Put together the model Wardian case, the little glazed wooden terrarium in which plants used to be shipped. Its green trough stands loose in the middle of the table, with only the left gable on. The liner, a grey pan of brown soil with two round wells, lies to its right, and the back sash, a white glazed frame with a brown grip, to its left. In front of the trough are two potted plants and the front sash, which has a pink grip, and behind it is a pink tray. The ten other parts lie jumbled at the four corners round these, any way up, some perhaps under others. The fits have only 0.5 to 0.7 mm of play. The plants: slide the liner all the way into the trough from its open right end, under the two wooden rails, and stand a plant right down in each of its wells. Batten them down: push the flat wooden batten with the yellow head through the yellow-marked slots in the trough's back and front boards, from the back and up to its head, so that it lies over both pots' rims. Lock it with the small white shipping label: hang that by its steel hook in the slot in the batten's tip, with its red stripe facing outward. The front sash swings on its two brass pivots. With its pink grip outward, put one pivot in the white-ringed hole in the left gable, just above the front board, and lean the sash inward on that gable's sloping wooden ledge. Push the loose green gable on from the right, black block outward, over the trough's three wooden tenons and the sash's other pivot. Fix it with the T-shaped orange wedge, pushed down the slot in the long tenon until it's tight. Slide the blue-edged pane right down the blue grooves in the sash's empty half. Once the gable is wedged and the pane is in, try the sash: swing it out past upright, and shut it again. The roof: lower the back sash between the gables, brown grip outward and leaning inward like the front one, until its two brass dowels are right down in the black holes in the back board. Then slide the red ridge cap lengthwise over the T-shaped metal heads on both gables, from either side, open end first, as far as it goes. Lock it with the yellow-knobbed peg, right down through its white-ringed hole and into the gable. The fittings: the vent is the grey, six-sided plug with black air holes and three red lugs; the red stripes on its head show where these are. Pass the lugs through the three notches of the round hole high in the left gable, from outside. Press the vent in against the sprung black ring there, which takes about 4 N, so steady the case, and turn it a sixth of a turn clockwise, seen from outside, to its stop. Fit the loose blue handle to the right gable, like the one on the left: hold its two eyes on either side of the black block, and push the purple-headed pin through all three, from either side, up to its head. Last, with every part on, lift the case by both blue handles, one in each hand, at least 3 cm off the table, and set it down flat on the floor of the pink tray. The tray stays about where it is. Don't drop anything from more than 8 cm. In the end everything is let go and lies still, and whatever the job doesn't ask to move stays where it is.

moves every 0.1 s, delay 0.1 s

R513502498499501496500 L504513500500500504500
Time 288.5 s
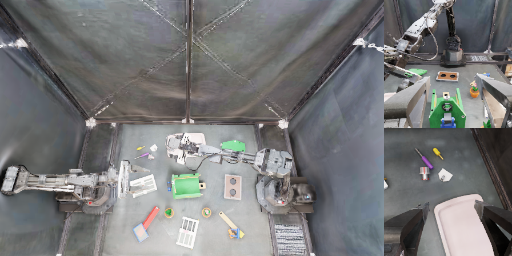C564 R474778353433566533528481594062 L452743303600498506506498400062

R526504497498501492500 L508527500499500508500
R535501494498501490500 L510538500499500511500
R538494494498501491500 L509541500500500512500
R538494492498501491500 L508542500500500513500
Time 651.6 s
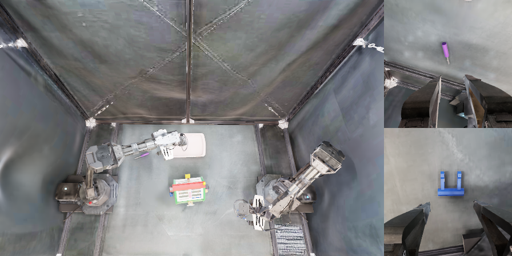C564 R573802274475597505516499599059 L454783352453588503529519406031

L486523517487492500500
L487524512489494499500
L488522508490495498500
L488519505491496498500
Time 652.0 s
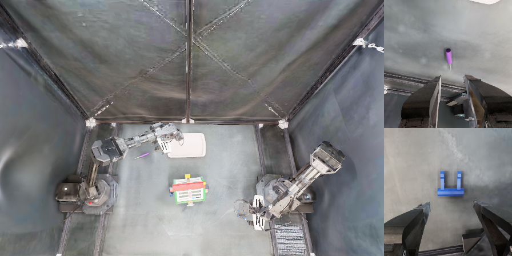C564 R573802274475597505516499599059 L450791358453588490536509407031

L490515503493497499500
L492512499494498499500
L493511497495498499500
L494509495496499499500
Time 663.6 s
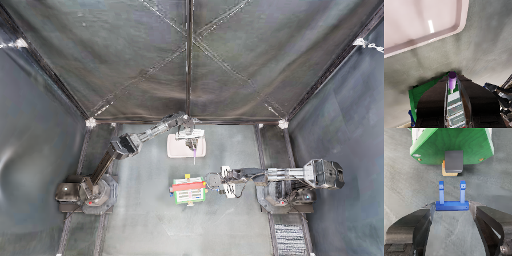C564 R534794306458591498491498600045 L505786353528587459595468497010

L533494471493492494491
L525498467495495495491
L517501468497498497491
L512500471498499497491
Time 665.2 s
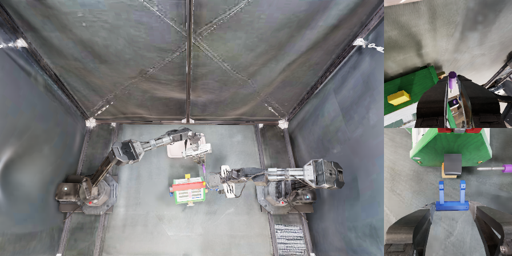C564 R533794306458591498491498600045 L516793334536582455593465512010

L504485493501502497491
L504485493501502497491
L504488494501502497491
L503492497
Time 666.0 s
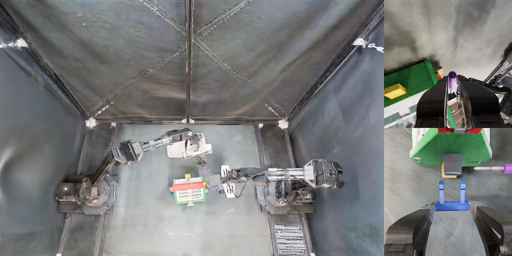C564 R533794306458591498491498600045 L517789332538581455592463510010

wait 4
R497499499
R495498499
R495499499
R495501499
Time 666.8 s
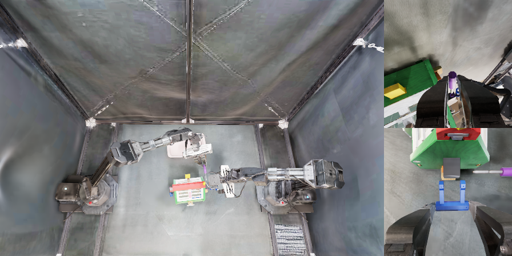C564 R532792307456590498491498600045 L517789333538581455592462510010

R494502499
R496503499
R496502499
R498502499
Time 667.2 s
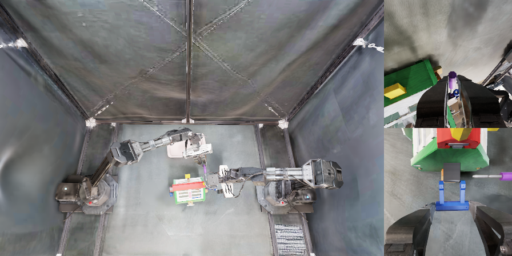C564 R531792306457590498490498600045 L517789333538581455592462510010

R499502499
R499502500
R499502500
R499502499
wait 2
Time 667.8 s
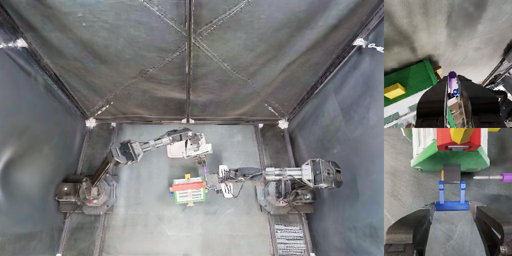C564 R530793306457590498491498600045 L517789333538581455592462510010

hold
hold
R498500500500499500490
R495499499
R493499499
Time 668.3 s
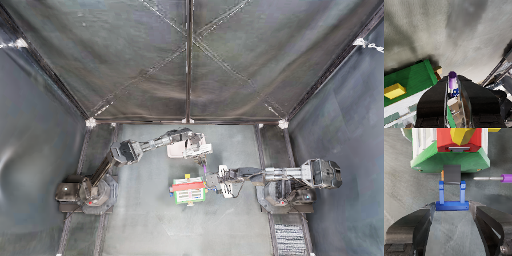C564 R530793306457590498491498600045 L517789333538581455592462510010

R495499500
R498499499
hold
hold
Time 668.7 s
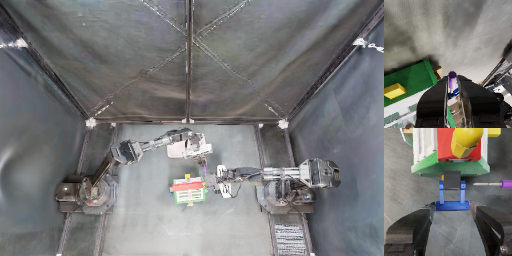C564 R528792306457590498490498600045 L517789333538581455592462510010

hold
hold
hold
R500500500
R499500500
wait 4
L500501497
L501499495
L501500493
L500501492
L499502493
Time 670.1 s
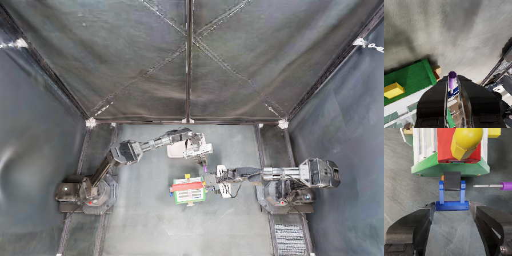C564 R528792306457590498490498600045 L518788332539581456592461510010

L499502495
L499502497
L498503497
L498503497
L499502497
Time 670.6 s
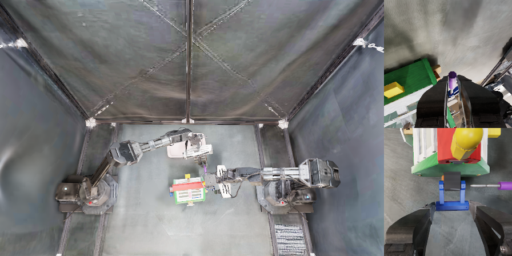C564 R528792306457590498490498600045 L517788331538581456592461509010

L500500497
hold
hold
hold
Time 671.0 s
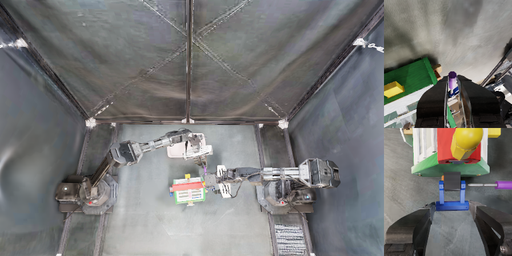C564 R528792306457590498490498600045 L517788331538581455592462510010

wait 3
L500501498
L501501496
L501500494
L501500493
L501500496
hold
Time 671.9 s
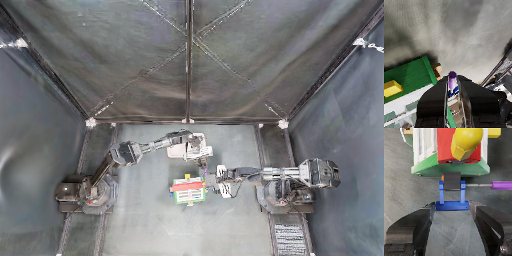C564 R528792306457590498490498600045 L518789329538581455592462509010

hold
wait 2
L500500495
L501499491
L501500487
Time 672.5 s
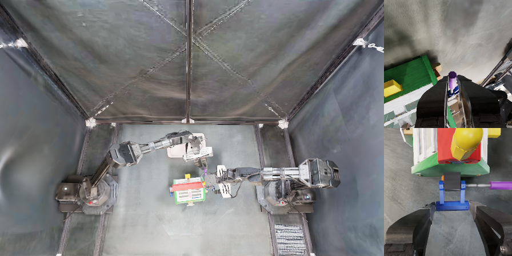C564 R528792306457590497490498600045 L518789328538581455592462510010

L502499484
L501500489
L502500488
L502500488
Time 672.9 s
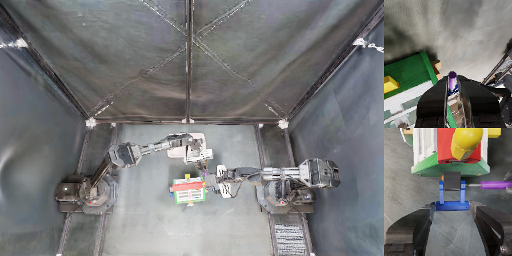C564 R528792306457590497490498600045 L518789325538581456592462510010

L502499487
L502500485
L503499483
L502500485
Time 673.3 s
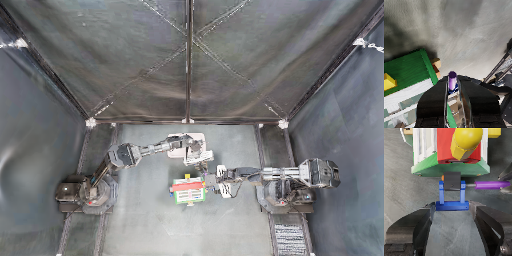C564 R528792306458591497490498600045 L518789323539581456592462511010

L502499486
L502499487
L502499490
L502499491
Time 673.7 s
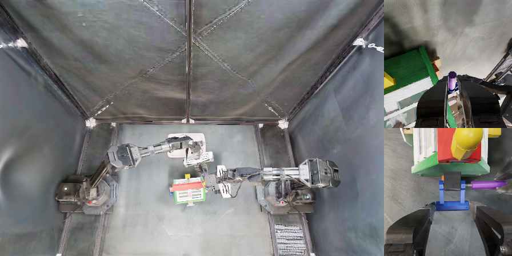C564 R528792306458591497490498600045 L518789322539581456592462511010

L502499491
L502499492
L502499492
L501499493
L501499492
L501499493
L501500494
L501499495
L501500496
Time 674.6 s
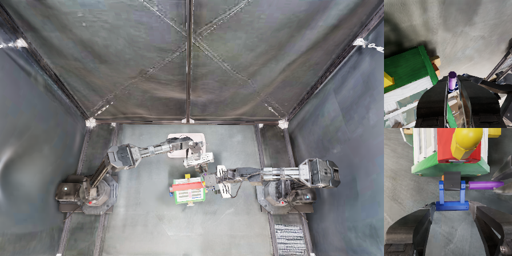C564 R528792306458591497490498599045 L519789321538581456592462510010

L501500496
L501500497
L501499497
L501499497
L500500498
L500499498
L500500498
L501500497
L501500497
L500499498
L500500498
L500500495
L500500493
L500500493
L500500493
L500500495
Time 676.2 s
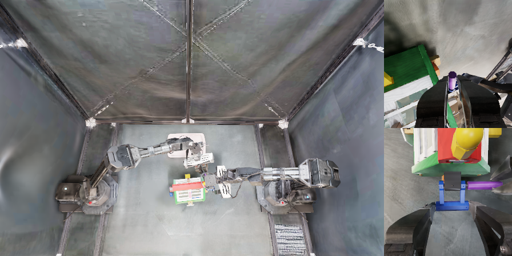C564 R528792306458591497490498599045 L519789320539581456592462510010

L500500496
L500500496
L500501496
L500500496
L500500496
L500501496
L500500496
L500500496
L500500496
L500501496
L500500496
L500500497
L500500496
L500501497
L500501496
L500501496
L500501496
L500500496
L500500497
L500501497
L500500497
L500500497
L500500497
L500500496
L501502495
L501502495
L500502495
L500502495
L501501495
L501501495
L501501496
L500501496
L501501496
L500501496
L501501496
L500501496
L501501496
L500501496
L500501496
L500501496
L501500496
L500501495
L501500495
L500501496
L501500496
L501500496
L500501496
L501500496
L500501497
L500501497
L501500496
L500501496
L500501497
L501500496
L500501497
L500500497
L500500497
L500501497
L500500497
L500500499
L500500502
R500500500500499500514 L500500501499501500514
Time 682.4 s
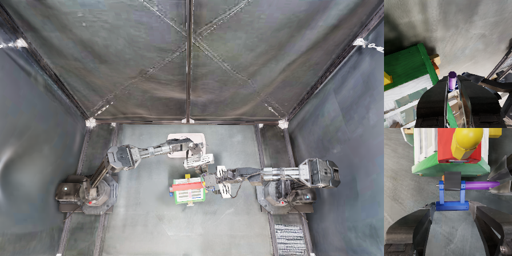C564 R528792305458591497490498599045 L519789319538581456592462510010

R500500500500499500511 L500500501499501501512
R500501500500500500509 L501501501500500500508
R502502498 L498505510
R502501498 L496506513
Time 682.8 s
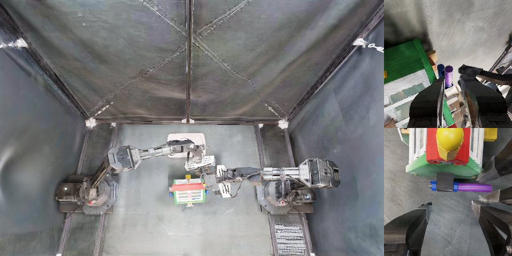C564 R527792306456590498490498599054 L520787316539580454592461508020

R502501498 L496506513
R502502499 L492498516
R501501499 L489490521
L487481522
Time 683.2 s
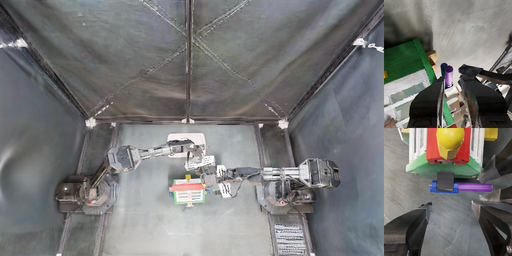C564 R528792306457590498490498599054 L519787317538580454592461508020

R502501499 L487475524
R505492501 L486466522504500499506
R509484501 L485458517507503497506
R508482514504503503500 L484458510511507495510
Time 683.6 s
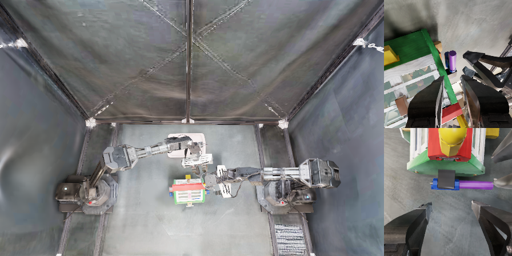C564 R529791306458591497489498599054 L515779317535582454593463504023

R506485527508507505500 L482462502513509495507
R504492538511511508500 L481472498514511495508
R504498542513511510500 L481482495513511496505
R503501542514510513500 L481489498512510496505
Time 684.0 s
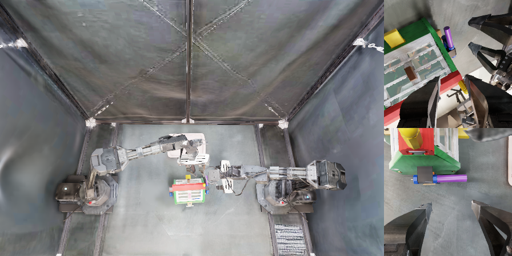C564 R530787315452587509499489599054 L509767314534586461590458487034

R502501539513508515500 L481491501512509496500
R499501528510504517500 L481492502512509496500
R498502519507500519500 L482493502512509496500
R499502509505497519506 L481495501512510497505
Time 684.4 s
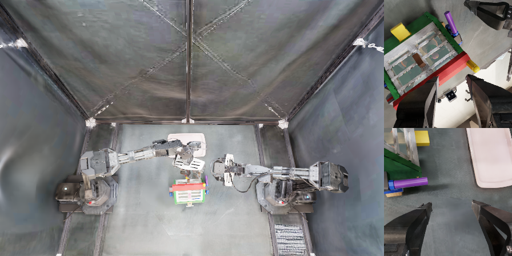C564 R530787327439575525512477597054 L503763309533589468585457468037

R500502503503496520506 L481496502513510496505
R501502494501495519505 L480498502513511496506
R502503487499494518500 L480498503513511496500
R502506478495491514500 L480500503512511497500
